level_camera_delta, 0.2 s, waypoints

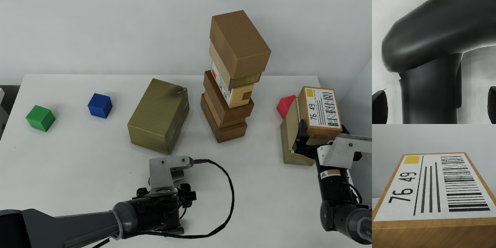R 342 611 397, 12 13 98, 99 2 -12, 93. L -35 740 274, -4 89 45, 99 -2 11, 79. Camera 779, 2 83 55, 100 -3 0

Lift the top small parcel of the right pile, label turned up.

R492499466503498498501 L499486475495500500501
